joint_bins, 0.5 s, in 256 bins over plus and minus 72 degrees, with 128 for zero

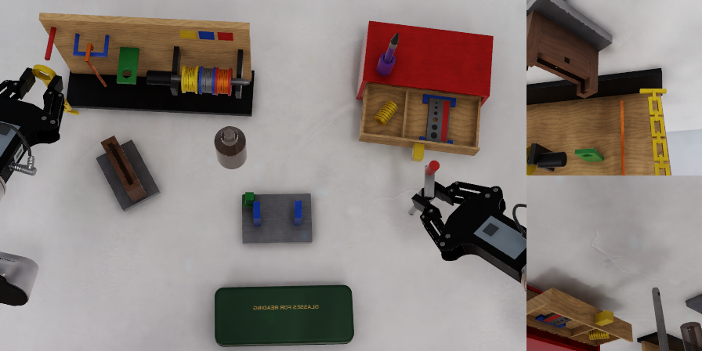R joints 6 77 -134 -94 -55 -12 -85, 359 -140 126, 56 63 -54, -74 67 1, 16. L joints 7 -95 111 94 159 12 -21, 450 286 148, 88 -18 -44, 20 98 0, 25. Camera 157 26 916, 26 2 -96, 7 -100 0

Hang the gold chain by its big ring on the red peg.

140 115 115 115 129 144 142 36 126 128 128 127 128 128 128 0
